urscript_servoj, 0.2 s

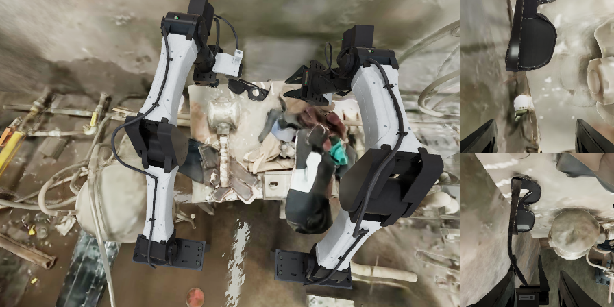R joints -1 117 109 -60 -45 93, 465 -102 202, 27 70 -66, -94 6 -33, 34. L joints -8 140 150 -82 7 86, 521 120 169, 30 -17 -94, -95 5 -31, 60. Camera 44 -1 745, 36 8 -93, 10 -99 -4
servoj([-0.0219, 2.0472, 1.9042, -1.0545, -0.7828, 1.6263]) # right
rq_move(165) # right
servoj([-0.1320, 2.4362, 2.6143, -1.4260, 0.1244, 1.4955]) # left
rq_move(100) # left

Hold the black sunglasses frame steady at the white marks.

servoj([-0.1328, 2.4349, 2.6181, -1.4301, 0.1169, 1.4898]) # left
